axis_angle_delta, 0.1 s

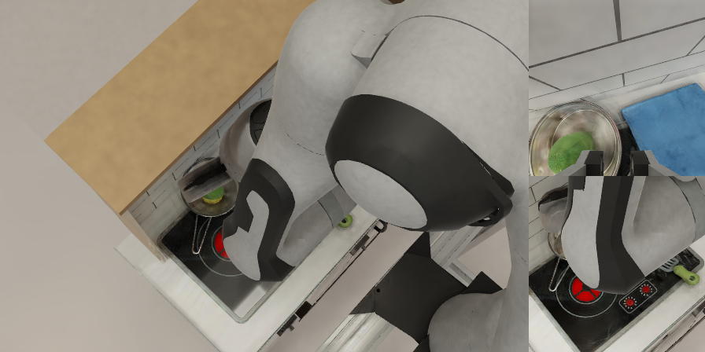R 433 43 68, 27 2 -96, -25 -96 -9, 19. Camera 181 251 1036, 21 -22 -95, -73 -68 0

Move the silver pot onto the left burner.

position: 0.2 0.0 -3.5; rotation: 0.16 -0.93 -0.34 0.1; gripper: 1.8
